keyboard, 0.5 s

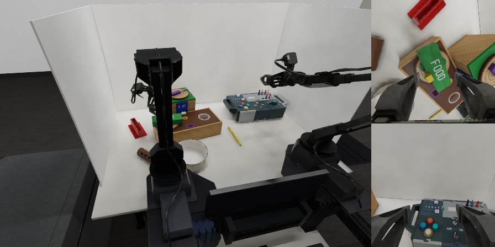R 415 347 860, -27 29 92, 96 1 28, 69. L -127 458 753, -3 94 35, 22 -34 92, 69. Camera 664, 0 59 81, 100 0 0

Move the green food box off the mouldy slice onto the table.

L> a2 f23 w14 k12 q14 l4
